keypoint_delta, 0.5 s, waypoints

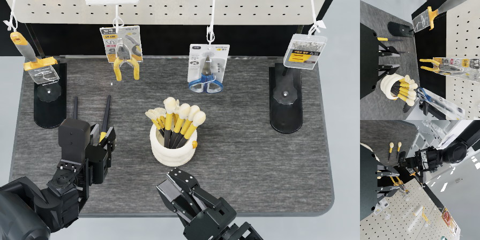R -15 861 245, -68 -7 73, 46 -82 35, 30. L -160 974 381, 21 53 82, 97 -3 -23, 24. Camera 1143, 0 92 39, 100 0 0

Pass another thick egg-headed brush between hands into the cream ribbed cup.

R476498527499503499503495502 L495625604462516502469514489
